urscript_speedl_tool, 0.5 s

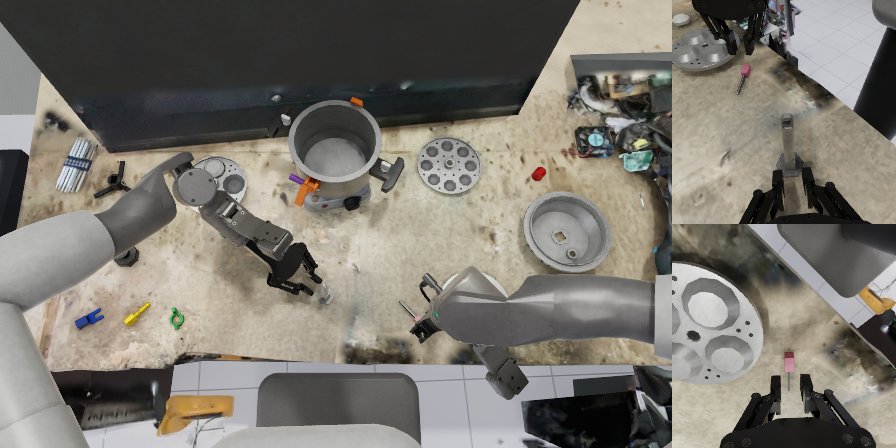R 148 802 122, -7 99 8, -72 1 -70, 19. L -44 818 185, 71 50 -49, -57 -1 -82, 18. Camera 849, 0 94 34, 100 0 0

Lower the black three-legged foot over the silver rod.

speedl(in_tool([0.000, 0.000, 0.000, 0.00, 0.00, 0.00]), a=5) # right
rq_move(190) # right
speedl(in_tool([0.000, 0.000, -0.004, 0.00, 0.00, 0.00]), a=5) # left
rq_move(193) # left
